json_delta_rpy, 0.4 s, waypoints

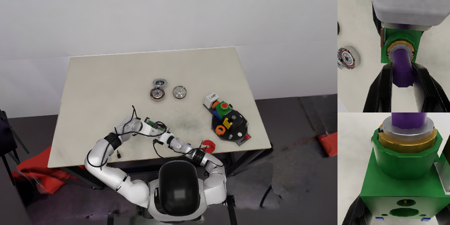R 351 82 71, 66 70 -28, 74 -53 42, 63. L 322 118 165, 33 -29 -90, -78 46 -43, 20. Camera -100 35 1049, 49 -3 -87, -5 -100 0

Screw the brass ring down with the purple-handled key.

{"right": {"position": {"x": -1.4, "y": 0.7, "z": 0.9}, "rotation": {"roll": 0.6, "pitch": 0.1, "yaw": 0.3}, "grip": 0.60}, "left": {"position": {"x": -1.6, "y": 1.6, "z": -1.0}, "rotation": {"roll": 22.4, "pitch": -6.3, "yaw": -49.2}, "grip": 0.17}}
